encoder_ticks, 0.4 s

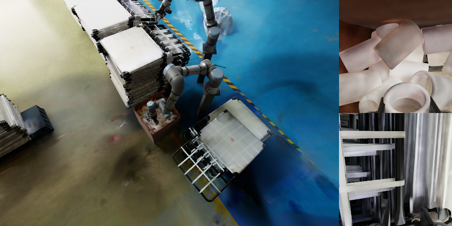R joints -90 -114 -68 -236 -104 55, 619 -364 881, 52 24 -82, 63 54 56, 39. L joints -57 -162 -89 -19 105 -5, 566 577 285, -14 21 -97, 59 -77 -25, 49. Camera 388 1268 1934, 2 -45 -89, -100 -7 2
1019,748,1276,-634,862,2679,39,1398,207,1031,1831,3240,1991,49

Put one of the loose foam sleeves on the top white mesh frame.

1019,748,1276,-634,862,2679,38,1396,208,1030,1833,3245,1989,54
